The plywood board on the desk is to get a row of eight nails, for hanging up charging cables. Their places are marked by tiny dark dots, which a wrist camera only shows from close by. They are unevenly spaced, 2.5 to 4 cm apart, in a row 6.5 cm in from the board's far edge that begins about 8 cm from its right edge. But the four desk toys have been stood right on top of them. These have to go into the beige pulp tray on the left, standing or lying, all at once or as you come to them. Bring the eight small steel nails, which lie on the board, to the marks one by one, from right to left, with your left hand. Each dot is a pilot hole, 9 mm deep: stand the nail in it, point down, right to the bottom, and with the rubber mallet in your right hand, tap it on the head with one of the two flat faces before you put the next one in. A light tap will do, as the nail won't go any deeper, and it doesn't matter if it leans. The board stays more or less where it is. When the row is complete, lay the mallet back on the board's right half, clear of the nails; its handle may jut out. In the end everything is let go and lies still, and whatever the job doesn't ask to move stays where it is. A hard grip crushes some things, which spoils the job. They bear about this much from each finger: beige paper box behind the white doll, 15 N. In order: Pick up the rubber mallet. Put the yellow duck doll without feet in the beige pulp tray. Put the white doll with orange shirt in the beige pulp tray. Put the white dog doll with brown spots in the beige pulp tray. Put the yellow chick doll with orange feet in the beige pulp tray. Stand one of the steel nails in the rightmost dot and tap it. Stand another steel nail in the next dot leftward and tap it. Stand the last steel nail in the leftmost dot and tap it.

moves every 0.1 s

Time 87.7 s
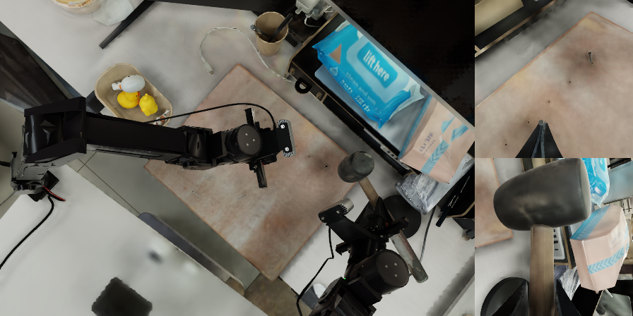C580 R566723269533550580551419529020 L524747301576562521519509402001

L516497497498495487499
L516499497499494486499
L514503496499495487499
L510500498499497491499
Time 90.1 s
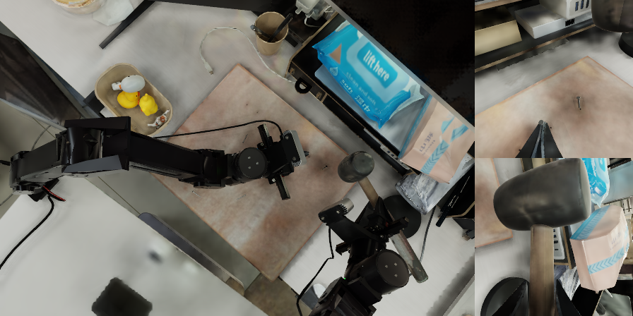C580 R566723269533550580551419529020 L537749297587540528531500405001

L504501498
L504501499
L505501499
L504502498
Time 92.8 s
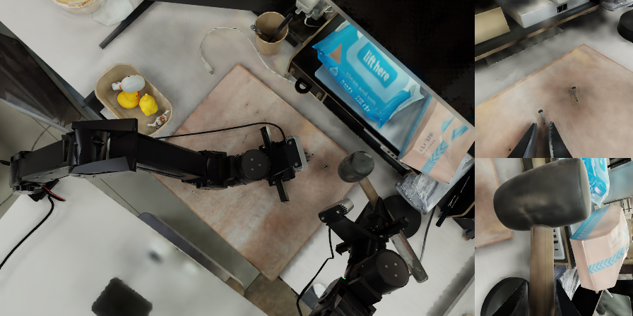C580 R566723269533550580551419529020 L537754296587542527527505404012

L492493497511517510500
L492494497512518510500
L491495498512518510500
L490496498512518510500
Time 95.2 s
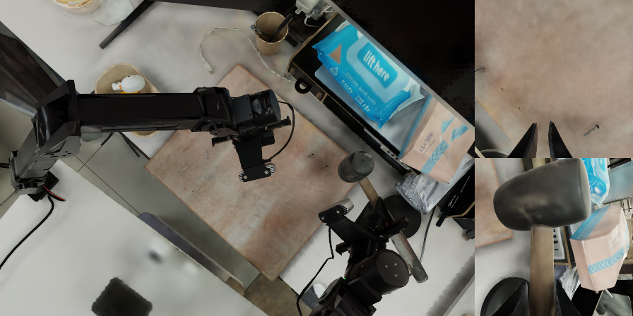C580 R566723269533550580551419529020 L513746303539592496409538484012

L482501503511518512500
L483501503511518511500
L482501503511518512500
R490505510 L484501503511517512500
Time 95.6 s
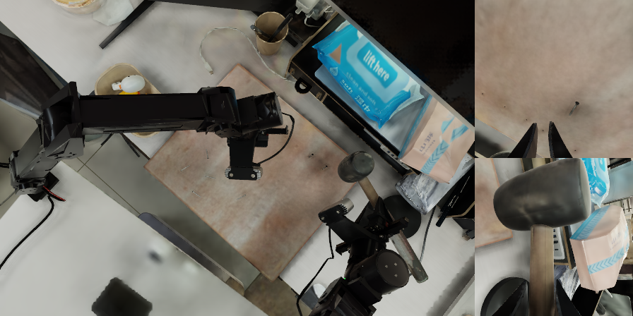C580 R566723269533550580551419529020 L508746305527596503404527509012

R480510520500499500490 L484502503510517512500
R484509516 L488503501506512508500
R487512513 L489504501505510507500
R489514514500502500490 L491504500505510507500
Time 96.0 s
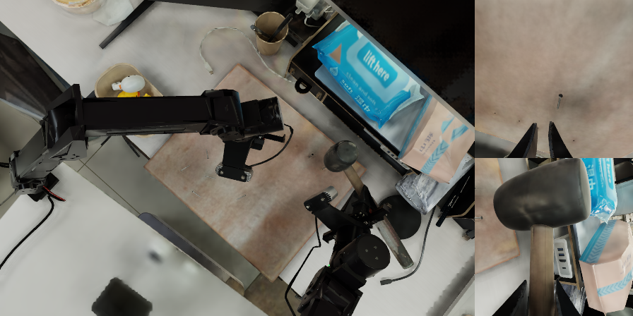C580 R560726275531550581551419530020 L505746306520598510405517526012

R486515516 L491505500505510508500
R489512512500500500490 L492503500504508507500
R494510508 L493503500504507506500
R497510505 L494504499503506505500
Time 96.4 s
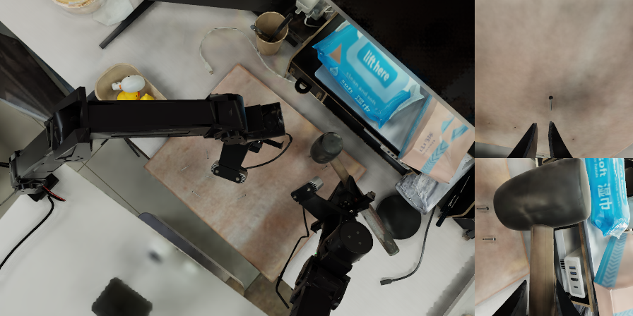C580 R554730281529550582550419532020 L504748307515598514407509537012

R498510504 L494505499503505505500
R498508503 L494504499502504504500
R498507503 L494503499502504504500
R499507502 L494503499501504504500
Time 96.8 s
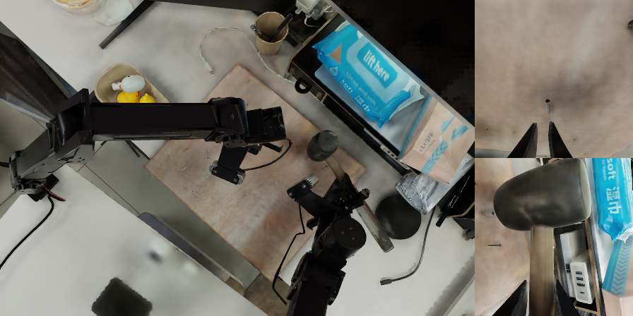C580 R552734282529550581550419532020 L504749307513598517409505542012

R499508502501501500490 L495504499501504505500
R499508502 L494504499501504505500
R499505501 L494503498501503504500
R500502500 L495501498
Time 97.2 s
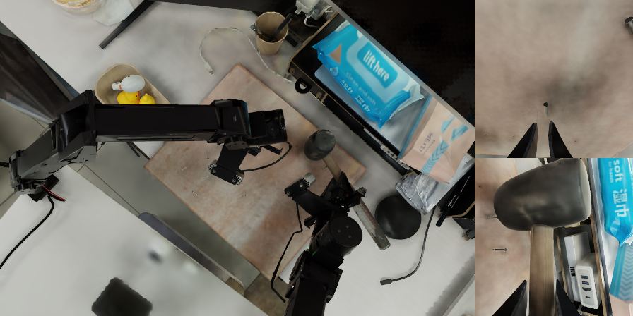C580 R552735283529550582550419531020 L503750307511598519411502545012

R502501499 L495501499
R502502499 L495501499
R502502499 L495501499
R502502499 L496501499
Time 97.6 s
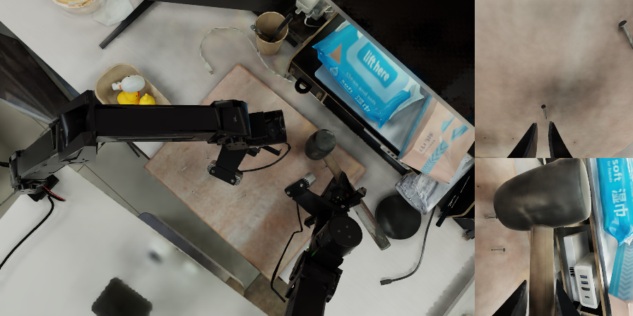C580 R552735283529549582550419531020 L503750307510598519411501545012

R501501499 L497500500
hold
hold
hold
R499515499499500499490 L500504500
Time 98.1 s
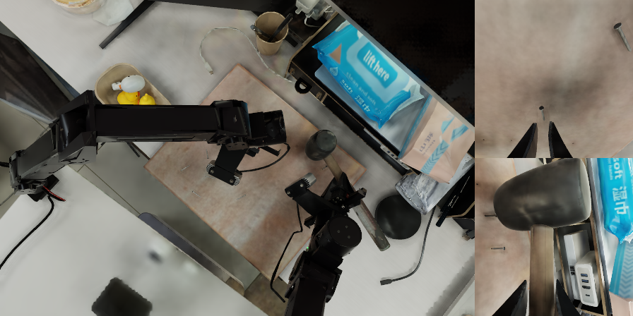C580 R552736283530549582550419530020 L502750307509598518411500546012

R497530498498501499490 L500508500499501499500
R497528498 L501508500
R499511500 L502509500
R497507498 L503512500
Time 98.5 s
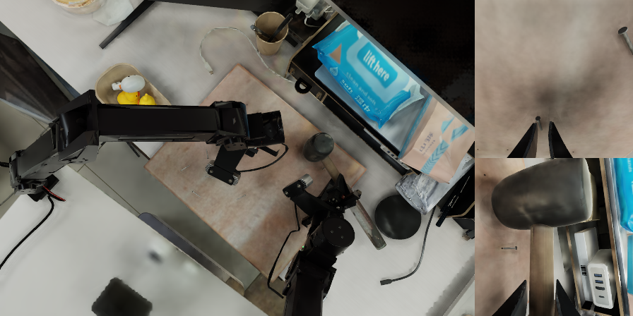C580 R552742283532548582550418529020 L502754307510598519411500546012

R499492498 L502509499
R501478498 L502505499
R501480499 L502505499
R508480492500500500490 L502505499500500499488
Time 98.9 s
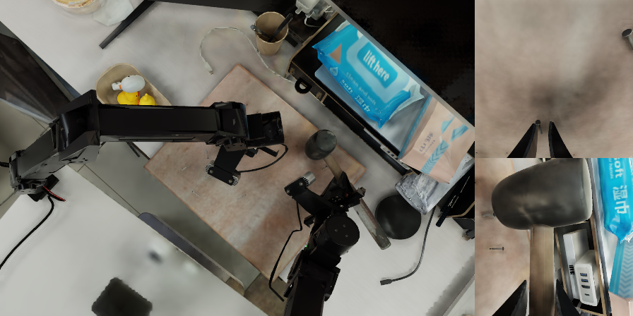C580 R552736283532549581550419530020 L502754307510598519411500546007

R514482482498501500490 L502505499500500499488
R514484483 L501505499
R510478489499501500490 L501505498
R507476491 L501505498
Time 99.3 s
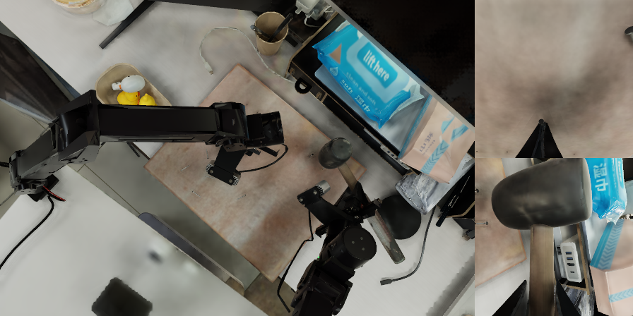C580 R558729277535550579551419529020 L502754307511598519411500546001

R506475492 L501505498
R503486495 L501505498
R498497497 L501505499
R497501499 L501498498
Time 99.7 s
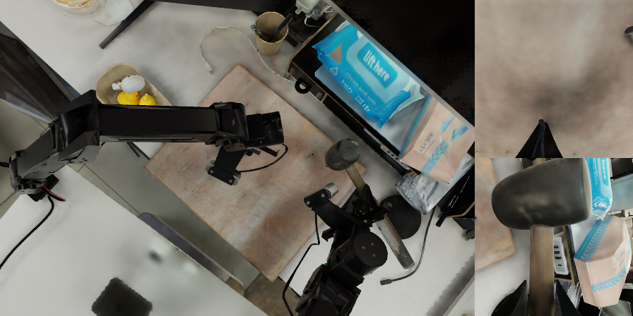C580 R560724275535550579551419529020 L502754307511598519411500546001

R498499500 L501492498
R498498500 L501493498
R498498500 L500490499499498499499
R499498501 L500488499499496497499
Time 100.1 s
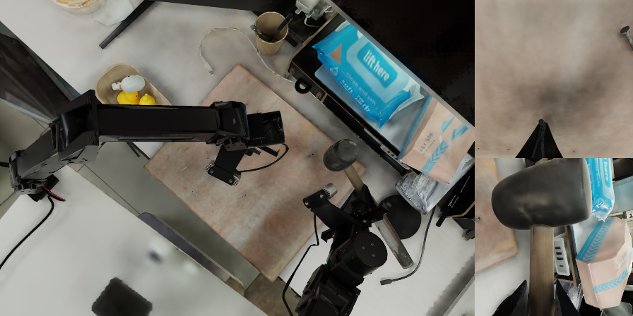C580 R559724275534551579551419530020 L502753307510598519411500546001

R500498501 L501486499499495496499
L502485499500495495499
L501487499500495496499
L501488499500495496499
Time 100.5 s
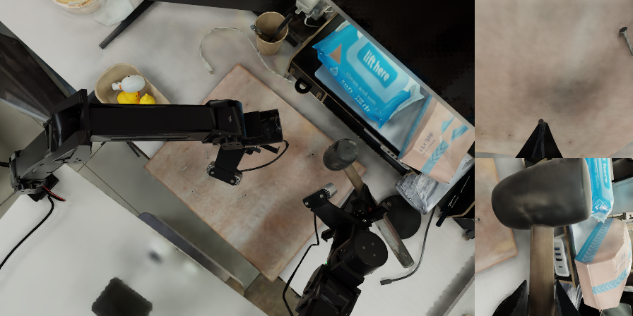C580 R559724276534551580551419530020 L502750307512597519409504541001

L501487500499495496499
L501490500500496497499
L501493500500498498499
L501495500
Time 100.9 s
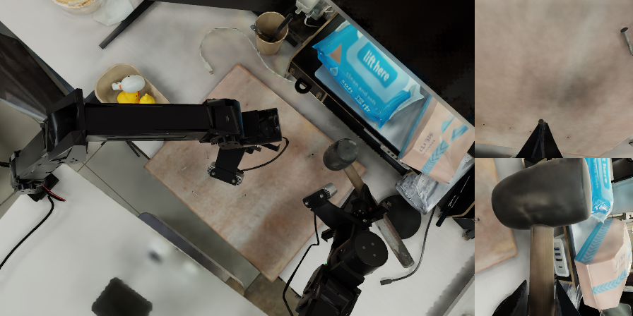C580 R559724276534550580551419530020 L502748307514597519408506538001

L501495500
L501495500
L501495500
L501495500
L501496500
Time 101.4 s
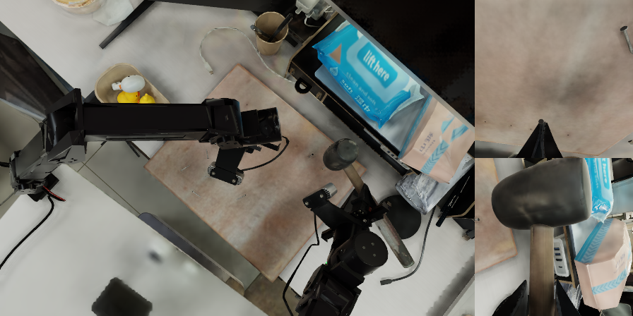C580 R559724276534550580551419530020 L502747307515597519407507537001

L501498500
hold
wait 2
L502496500496494496499
L503493500492489493499
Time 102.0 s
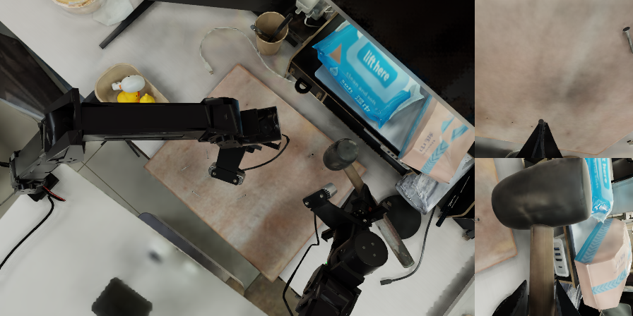C580 R559724276534550580551419530020 L502746307516597518407508535001

L506494499489485491499
L507498499488484490499
L508501498487484490499
L509501499487483490499
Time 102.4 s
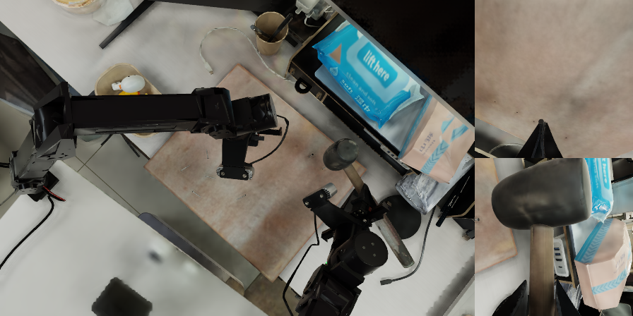C580 R559723276534550580551419530020 L504744307526596508404525511001

L511501499487483489499
L511501499487483489499
L512501498487484489499
L512501499487484489499
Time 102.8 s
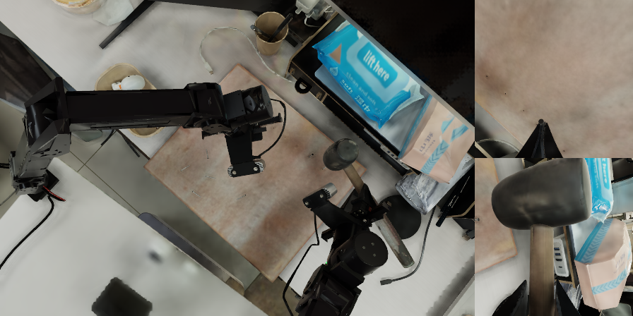C580 R559723276533550580551419530020 L507745306537593501408536486001

L512500499487484489499
L513500499488483488499
L513499499488483488499
L514499499487483488499
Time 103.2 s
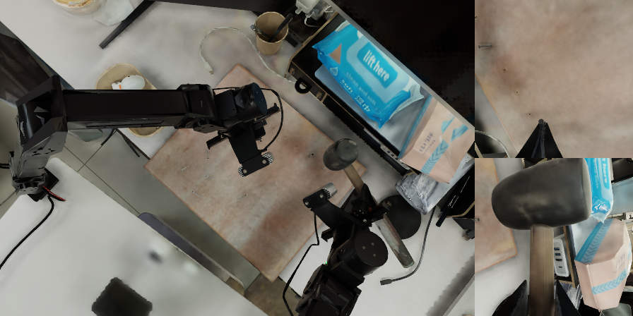C580 R559723276533550580551419530020 L510746306547588497417543465001

L514498500487484488499
L513498500487484488499
L513498500487484488499
L514498500487483488499
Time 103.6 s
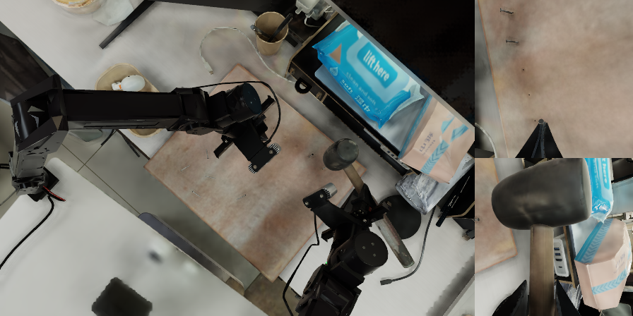C580 R559723276533550580551419530020 L514747306560580496435546440001

L514497500487483488499
L513497500487484488499
L513497499487484487499
L514496499487484487499
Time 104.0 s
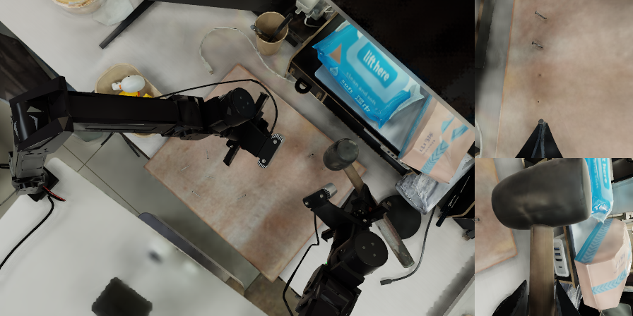C580 R559723276533550580551419530020 L517747306570571498456542421001

L514496500488484487499
L513497501488483488499
L511501501488483489499
L510503501488483489499
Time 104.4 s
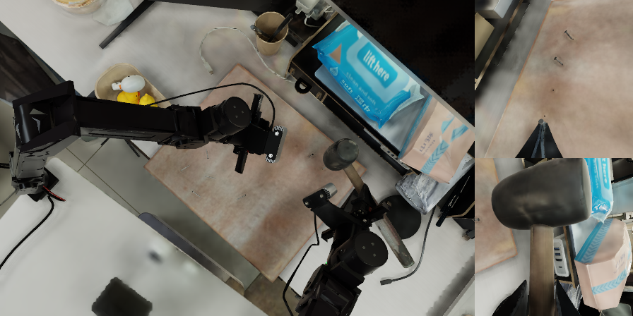C580 R559723276533550580551419530020 L521747305579561504479534408001

L509503501488482488499
L509502500488482488499
L508502500488483488499
L507502501488483488499
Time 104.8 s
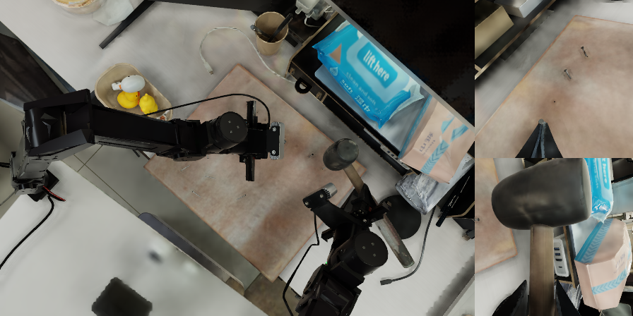C580 R559723276533550580551419530020 L523748304585552513502521402001

L506502501488482488499
L505502500488482488499
L505502500489484489499
L505503501490485490499
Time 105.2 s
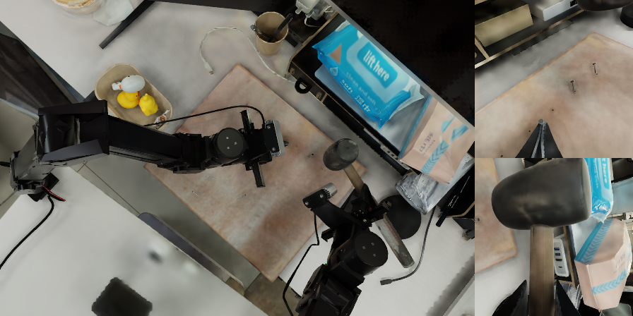C580 R559723276533550580551419530020 L525750303587544524524506403001

L504502501493489493499
L502501502496493495499
L502498503499497497499
L501499503
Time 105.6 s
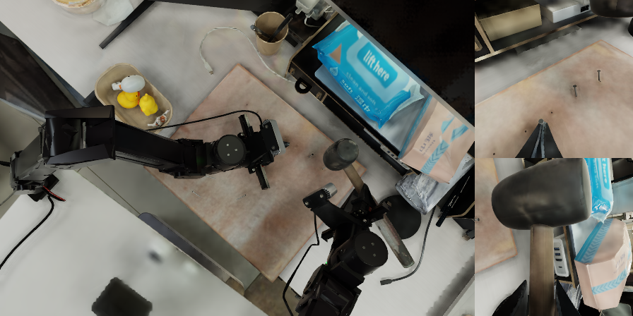C580 R559723276533550580551419530020 L526750302587542528530500405001

L501500503
L501500503
L500500502
hold
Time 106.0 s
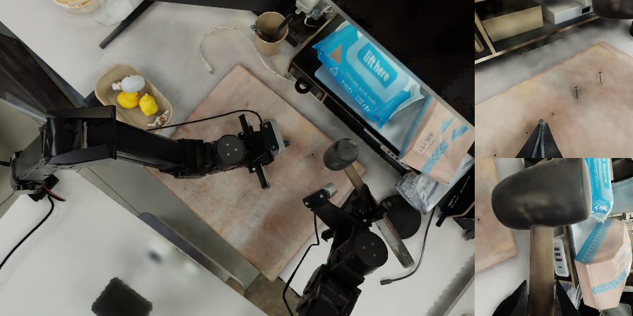C580 R559723276533550580551419530020 L526750303587541528531500405001

hold
hold
hold
L505500499
L509500498
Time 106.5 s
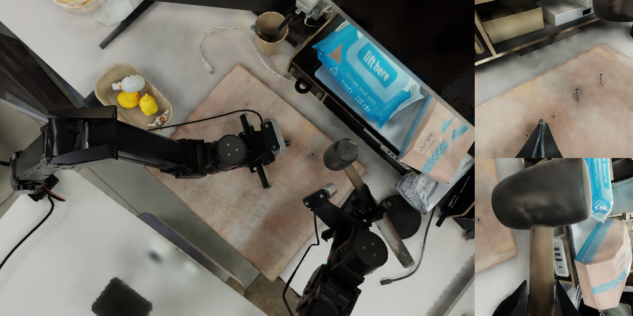C580 R559723276533550580551419530020 L526750303587540529531500405001

L510500498
L508501497
L507501497
L506500497
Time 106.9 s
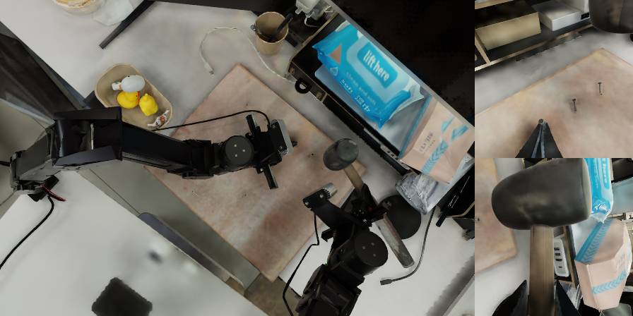C580 R559723276533550580551419530020 L530750303587540529531500405001

L506500497
L504503498
L501505498
L500504498
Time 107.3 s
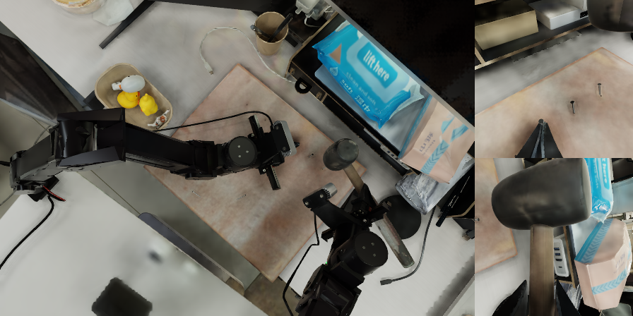C580 R559723276533550580551419530020 L531751302587541529531500405001

hold
hold
L501499498
L501499498
hold
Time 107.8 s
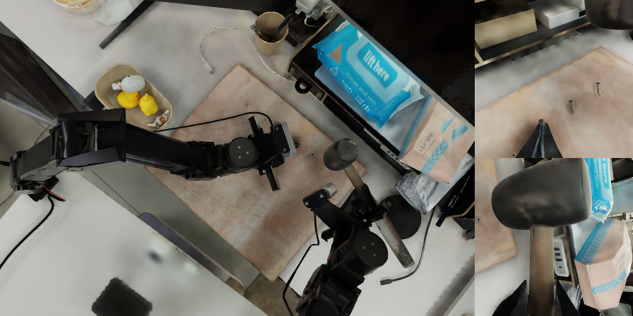C580 R559723276533550580551419530020 L531751302587541529531500405001

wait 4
L500503500
L499506500
L499508500
L500506500
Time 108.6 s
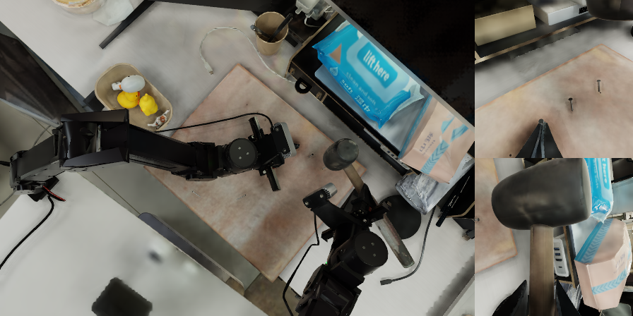C580 R559723276533550580551419530020 L531752302587541529531500405001

L499503500
hold
hold
hold
L500501500
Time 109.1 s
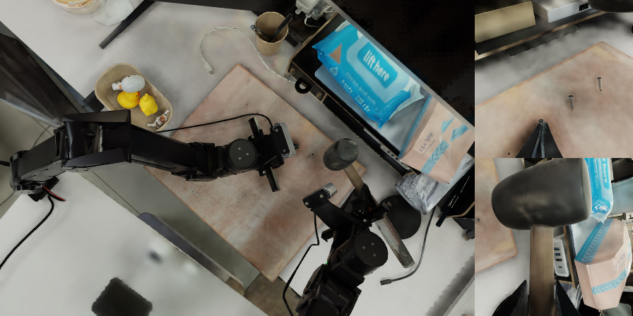C580 R559723276533550580551419530020 L531753302587541529531500405001

L500501500
L500501500500500499514
L500501500500500500512
L499501500500500500508
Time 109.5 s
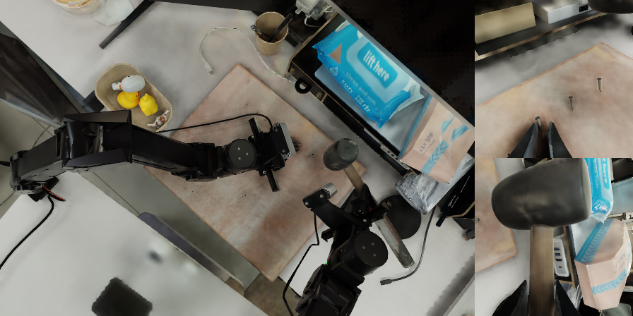C580 R559723276533550580551419530020 L531753302587540529531500405011

hold
L494498498502504505500
L489494497505509509500
L486493496507513513500
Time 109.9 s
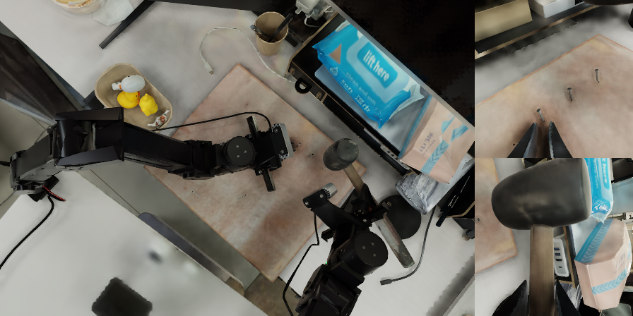C580 R559723276533550580551419530020 L529753302586544527528504404012

L486494496509515513500
L484497495509516515500
L483498495509516515500
L481498496508516515500
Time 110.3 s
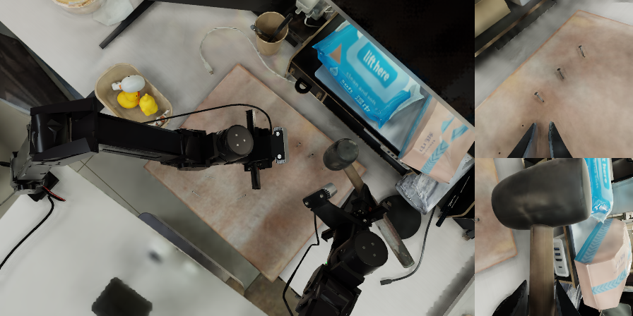C580 R559723276533550580551419530020 L523750300580558515506518402012

L481497496508516515500
L480497496509516514500
L479498496509516514500
L479499497508516514500
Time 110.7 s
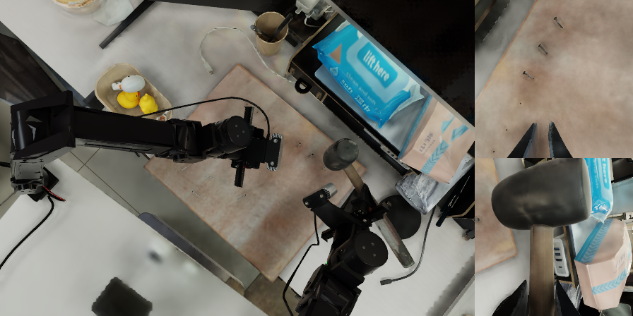C580 R559723276533550580551419530020 L516750300571570508484527405012

L479498498508516515500
L479498497508517515500
L478498496508517515500
L477499496507516515500
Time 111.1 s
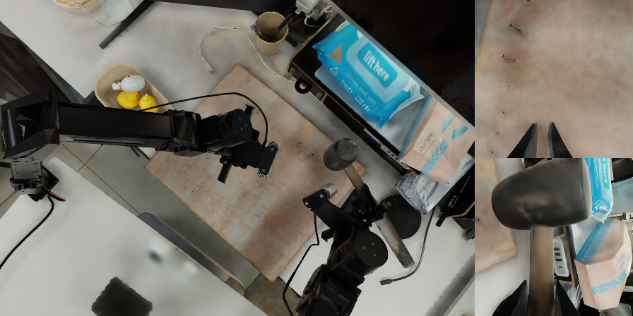C580 R559723276533550580551419530020 L509749299558582504461532413012

L476498497507516515500
L476498497507516514500
L476498497508516514500
L477498498508516515500
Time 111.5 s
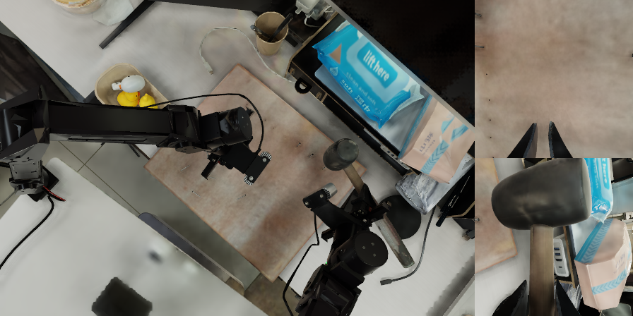C580 R559723276533550580551419530020 L501748299543590502440531426012

L477497498508516515500
L476498498508516515500
L474500498508516516500
L474500498508515516500
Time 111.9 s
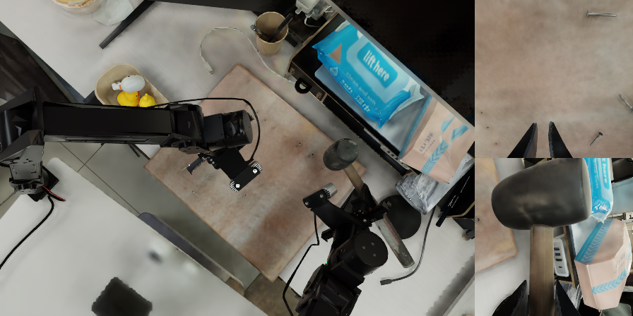C580 R559723276533550580551419530020 L494746298528596506423526442012

L474501498508515516500
R490505510500498500490 L474501498507515517500
R481510521500496500490 L475501498507516517500
R477514526501495500490 L477503499507514515500
